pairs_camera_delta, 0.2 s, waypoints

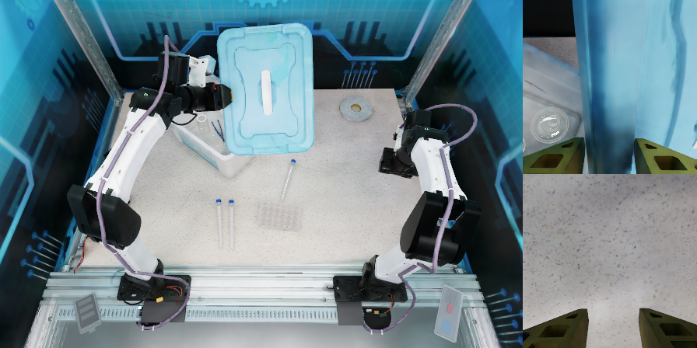R 392 -10 952, 8 28 96, 97 21 -14, 30. L -100 -207 846, 60 -23 77, 80 8 -59, 29. Camera 953, 0 -50 -87

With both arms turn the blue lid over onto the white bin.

R: grip=+1 | L: position x=-31 y=+16 z=+13 rotation rx=-9.1 ry=-2.4 rz=-10.2 grip=-17
